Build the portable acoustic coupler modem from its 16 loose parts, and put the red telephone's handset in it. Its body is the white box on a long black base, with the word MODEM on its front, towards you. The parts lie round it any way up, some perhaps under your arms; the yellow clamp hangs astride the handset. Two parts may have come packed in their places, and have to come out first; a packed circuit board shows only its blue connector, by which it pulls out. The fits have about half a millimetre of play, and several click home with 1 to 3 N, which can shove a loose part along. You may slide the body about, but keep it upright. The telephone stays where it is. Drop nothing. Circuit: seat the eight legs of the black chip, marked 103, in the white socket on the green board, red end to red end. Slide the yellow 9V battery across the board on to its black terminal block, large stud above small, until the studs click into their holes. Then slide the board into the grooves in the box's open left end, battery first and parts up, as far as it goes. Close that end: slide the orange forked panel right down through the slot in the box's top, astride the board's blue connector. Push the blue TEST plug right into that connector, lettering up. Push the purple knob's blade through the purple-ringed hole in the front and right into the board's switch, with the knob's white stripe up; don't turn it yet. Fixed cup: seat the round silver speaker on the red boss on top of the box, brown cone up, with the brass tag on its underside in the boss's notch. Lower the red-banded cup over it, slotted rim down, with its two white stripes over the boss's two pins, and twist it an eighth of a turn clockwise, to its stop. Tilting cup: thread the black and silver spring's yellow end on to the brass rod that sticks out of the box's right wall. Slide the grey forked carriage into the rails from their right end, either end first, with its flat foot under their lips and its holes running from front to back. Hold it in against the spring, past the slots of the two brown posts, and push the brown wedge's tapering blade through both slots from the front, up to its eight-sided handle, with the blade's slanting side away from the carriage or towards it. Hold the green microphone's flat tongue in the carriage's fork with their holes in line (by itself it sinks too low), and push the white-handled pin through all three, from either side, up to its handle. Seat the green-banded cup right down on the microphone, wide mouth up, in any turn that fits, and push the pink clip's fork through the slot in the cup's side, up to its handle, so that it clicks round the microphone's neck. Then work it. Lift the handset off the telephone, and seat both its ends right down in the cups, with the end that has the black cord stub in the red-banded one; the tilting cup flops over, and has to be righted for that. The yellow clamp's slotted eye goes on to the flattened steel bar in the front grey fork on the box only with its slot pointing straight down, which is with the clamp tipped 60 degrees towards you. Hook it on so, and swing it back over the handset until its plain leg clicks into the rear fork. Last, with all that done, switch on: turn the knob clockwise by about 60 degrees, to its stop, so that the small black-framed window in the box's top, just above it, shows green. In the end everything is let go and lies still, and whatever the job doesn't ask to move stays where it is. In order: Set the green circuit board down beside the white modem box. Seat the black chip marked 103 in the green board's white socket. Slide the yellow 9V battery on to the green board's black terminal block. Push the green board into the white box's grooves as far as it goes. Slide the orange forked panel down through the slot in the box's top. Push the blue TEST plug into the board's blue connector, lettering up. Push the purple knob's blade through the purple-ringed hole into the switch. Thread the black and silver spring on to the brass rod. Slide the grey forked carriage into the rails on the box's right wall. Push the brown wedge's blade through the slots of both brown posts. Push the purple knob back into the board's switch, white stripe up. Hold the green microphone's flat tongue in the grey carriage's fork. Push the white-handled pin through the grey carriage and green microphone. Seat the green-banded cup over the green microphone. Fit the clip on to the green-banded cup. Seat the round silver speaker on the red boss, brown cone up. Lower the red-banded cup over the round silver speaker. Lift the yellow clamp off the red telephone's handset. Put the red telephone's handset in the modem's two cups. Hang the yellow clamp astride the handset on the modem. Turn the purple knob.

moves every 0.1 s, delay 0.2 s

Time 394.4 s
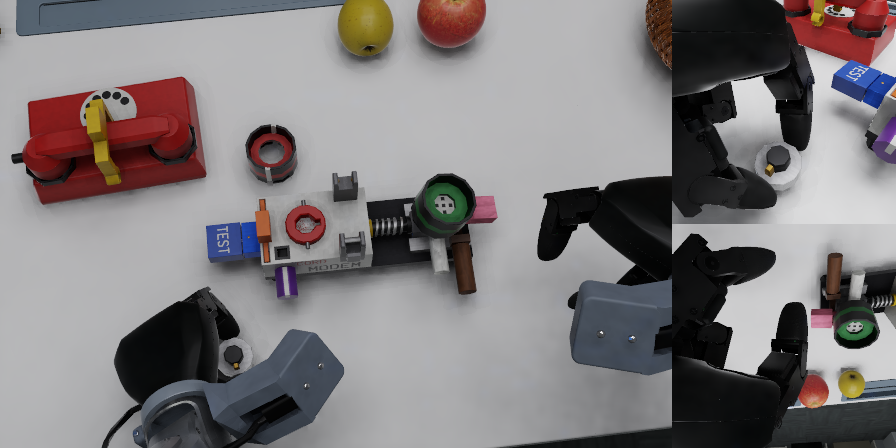C571 R540666299459590487456493589032e568648241 L476691290533594507530496405033e442648239

L503501497
L503501497
L502501498
L502501498
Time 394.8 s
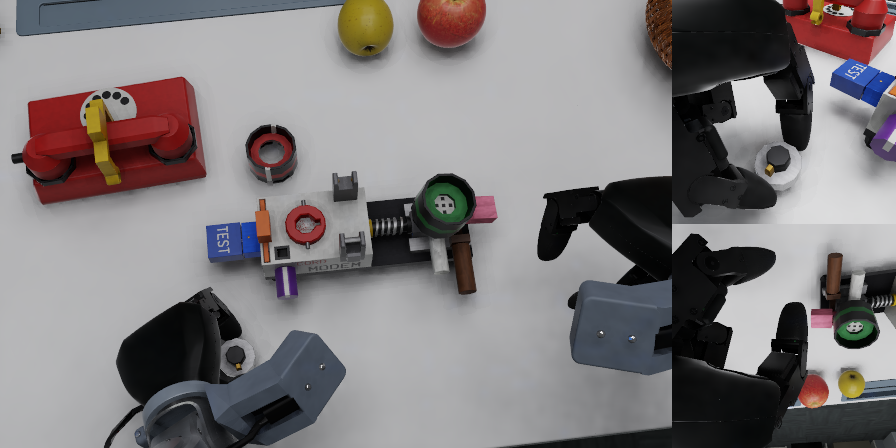C571 R540666299459590487456493589032e568648241 L476691290534594507530496405033e443648238

hold
hold
hold
hold
